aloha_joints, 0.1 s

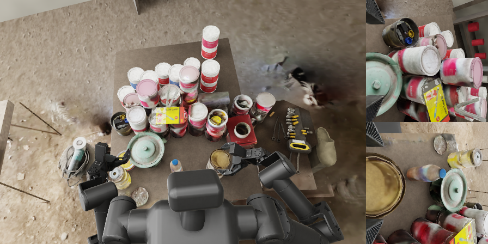R joints 19 -51 -4 -144 -10 45 60, 310 -140 265, 16 68 -72, 98 -21 2, 108. L joints 22 13 29 -154 -6 72 -49, 374 336 305, 79 -21 -58, -27 -96 -2, 108. Camera -44 13 1443, 43 1 -90, -2 -100 -2
[0.375, 0.230, 0.497, -2.683, -0.113, 1.263, -0.857, 1.00, 0.340, -0.887, -0.074, -2.518, -0.167, 0.792, 1.048, 1.00]

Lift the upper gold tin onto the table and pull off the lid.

[0.375, 0.230, 0.497, -2.683, -0.113, 1.263, -0.857, 1.00, 0.325, -0.884, -0.046, -2.511, -0.161, 0.794, 1.036, 1.00]
